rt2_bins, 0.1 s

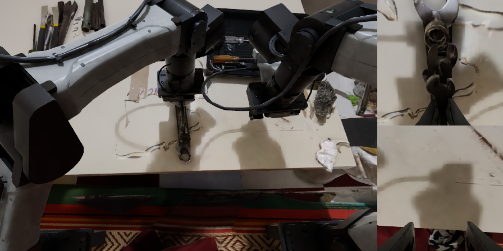R 270 -179 118, 3 1 -100, 9 -100 0, 46. L 329 6 78, -2 0 -100, 5 -100 -1, 10. Camera 59 2 557, 39 -2 -92, -3 -100 1

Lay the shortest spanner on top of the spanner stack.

0 128 128 128 128 128 128 134 128 128 126 128 128 129 255
